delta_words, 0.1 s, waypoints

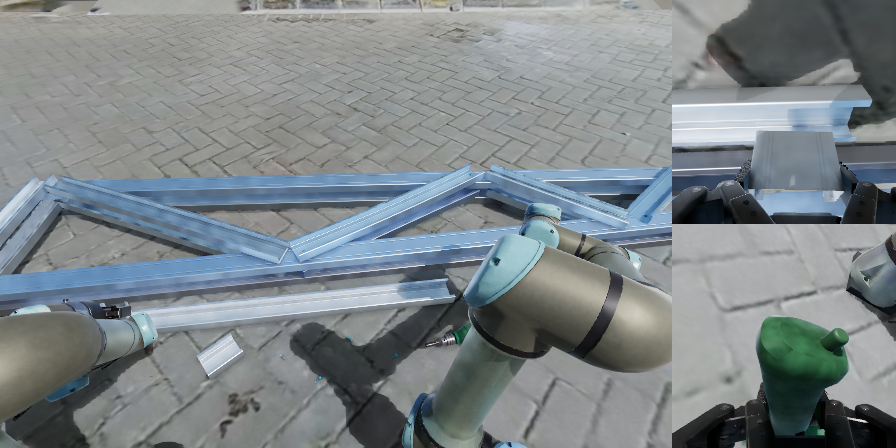R 472 865 487, -12 86 -50, -88 -32 -34, 42. L -638 879 535, -8 80 60, -100 -3 -9, 75. Camera 985, -1 71 71, 100 1 0

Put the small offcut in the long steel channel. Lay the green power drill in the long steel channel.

R left 8 up 29 away 22 tipnear 14 tipright 3 close 39 L left 11 down 20 away 11 tipaway 8 ccw 1 close 40
